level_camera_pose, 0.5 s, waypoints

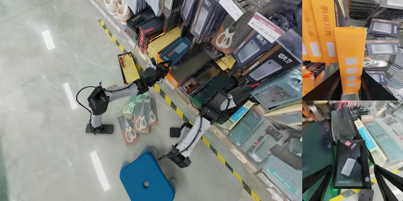R 386 730 220, 67 70 23, 33 -1 -94, 98. L 97 667 494, 69 -1 72, -1 -100 -1, 29. Camera 964, -2 94 35, 100 3 0
R596683305567570523533499406098 L524667374569499572499400499029

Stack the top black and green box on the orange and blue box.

R598682306570568524533499406098 L523668373569501572501400501013
